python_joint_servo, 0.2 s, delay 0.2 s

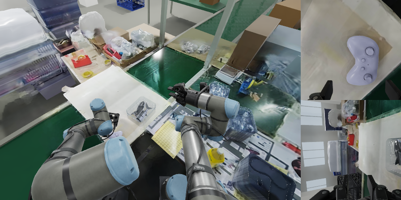R joints -95 -73 -133 -7 141 64, 427 -159 413, 60 72 -35, -22 -27 -94, 36. L joints -62 -80 -141 -48 91 118, 349 235 73, 0 -1 -100, -100 1 0, 88. Camera -79 -62 972, 62 2 -78, 4 -100 1
right.servo_j([-1.652, -1.268, -2.314, -0.121, 2.470, 1.123])
right.gripper.move(0.036)
left.servo_j([-1.089, -1.402, -2.464, -0.830, 1.583, 2.063])
left.gripper.move(0.088)

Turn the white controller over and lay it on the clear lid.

right.gripper.move(0.035)
left.servo_j([-1.070, -1.404, -2.492, -0.796, 1.589, 2.135])
